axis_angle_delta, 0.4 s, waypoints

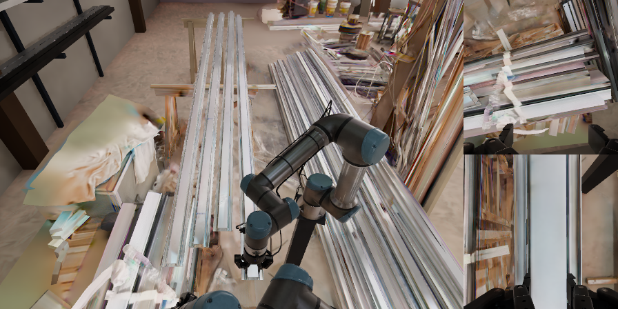R 216 119 942, 0 0 -100, -96 -28 0, 42. L 369 434 1175, 48 -1 -88, 2 100 -1, 88. Camera 167 571 1920, 21 -72 -67, -96 -29 1

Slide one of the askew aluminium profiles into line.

right position: -0.6 -0.9 0.0; rotation: 0.77 -0.50 0.38 0.2; gripper: 0.1
